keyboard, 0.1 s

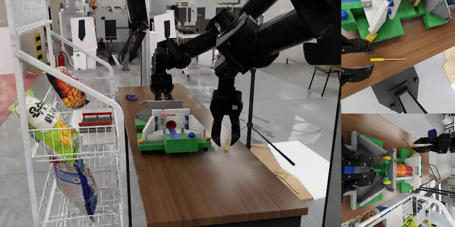R -21 373 1256, 10 60 -79, -99 0 -12, 7. L 162 391 1009, 6 95 32, 98 0 -19, 27. Camera 438, 0 29 96, 100 0 0

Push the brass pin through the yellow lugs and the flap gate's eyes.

R> x7 L> f2 w1
